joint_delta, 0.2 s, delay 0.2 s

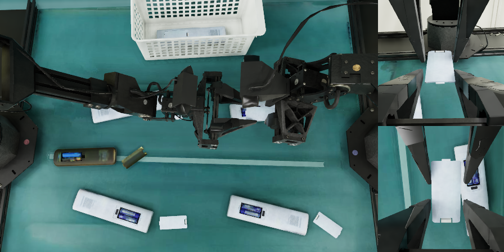R joints -7 -16 32 0 57 -4, 42 -151 164, 2 27 -96, 100 -7 1, 26. L joints 9 27 24 15 -52 -9, 44 -114 154, -6 -100 0, -100 6 -1, 27. Camera -164 3 809, 26 0 -96, 1 -100 0

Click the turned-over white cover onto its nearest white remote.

R500501498500502500494 L500500500500500500515
